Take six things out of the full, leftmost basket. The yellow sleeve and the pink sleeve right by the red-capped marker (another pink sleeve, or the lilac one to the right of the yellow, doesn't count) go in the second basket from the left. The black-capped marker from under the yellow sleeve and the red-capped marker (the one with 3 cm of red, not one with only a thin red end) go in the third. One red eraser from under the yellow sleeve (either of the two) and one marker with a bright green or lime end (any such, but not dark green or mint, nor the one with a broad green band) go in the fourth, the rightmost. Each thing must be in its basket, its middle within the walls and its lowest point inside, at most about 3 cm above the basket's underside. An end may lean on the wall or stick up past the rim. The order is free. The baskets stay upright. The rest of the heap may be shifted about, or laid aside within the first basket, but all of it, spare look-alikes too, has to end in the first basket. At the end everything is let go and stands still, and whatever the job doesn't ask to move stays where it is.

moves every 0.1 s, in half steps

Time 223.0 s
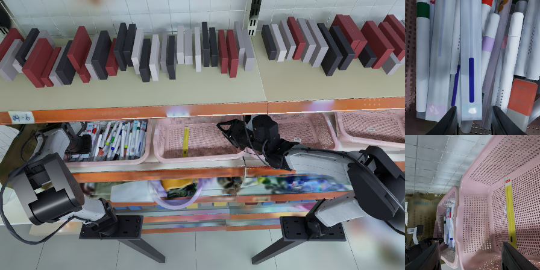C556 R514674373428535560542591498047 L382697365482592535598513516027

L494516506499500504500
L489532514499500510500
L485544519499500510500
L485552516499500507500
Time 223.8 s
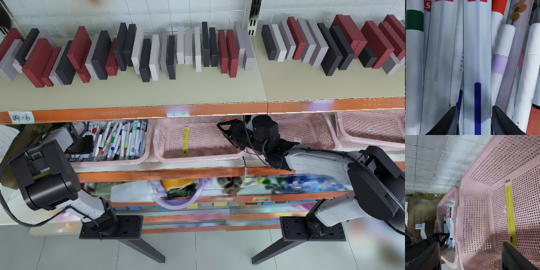C556 R514674373428535560542591498047 L378705370481591536598514516027

L501514493
L503514489
L503516489
L504516487
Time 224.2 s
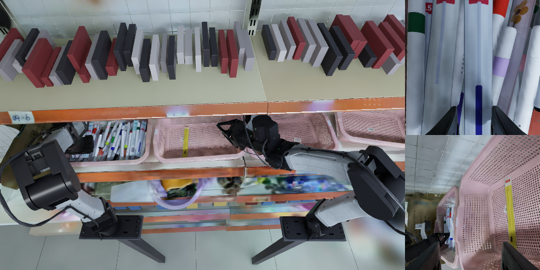C556 R514674373428535560542591498047 L378706370480591536598515516027

L504512490494500503473
L503508494497500503473
L501502499499500501481
L503504497499500499481
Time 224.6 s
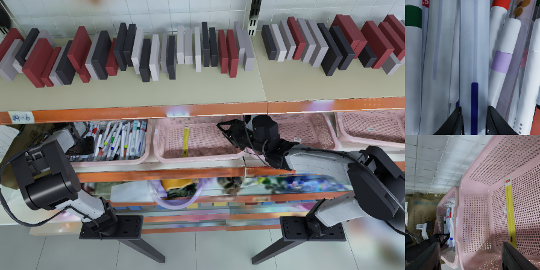C556 R514674373428535560542591498047 L378706369479591536597516516020

L503502497499500499481
L504486493
L506470489
L490446479507502501490
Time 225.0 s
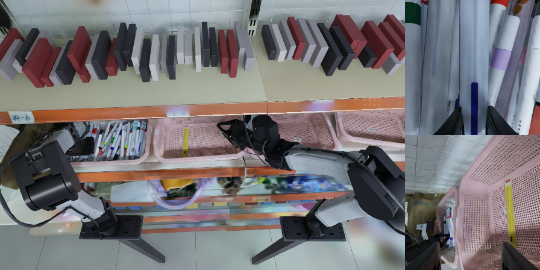C556 R514674373428535560542591498047 L379706368479592535597516516020

L473422473517504503490
L457412478526504505490
L455418484527506504490
L477444497518508501490
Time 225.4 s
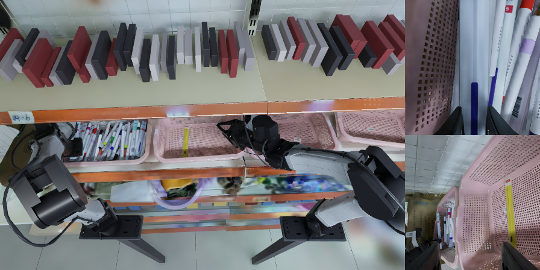C556 R514674373428535560542591498047 L372696363476587542597518519020

L493462507513510498490
L502470513510508498490
L500468514511506500490
L499468516510504501490
